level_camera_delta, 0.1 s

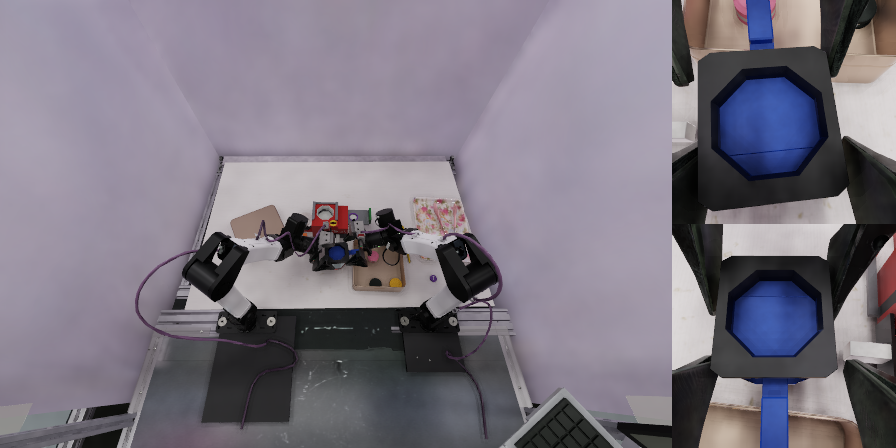R 47 862 397, -92 38 -7, -7 1 100, 85. L -4 879 384, 91 41 -4, -2 -5 -100, 85. Camera 945, 1 86 51, 100 -1 0

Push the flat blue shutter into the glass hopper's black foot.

R500500500500500500501 L504488507505500496501
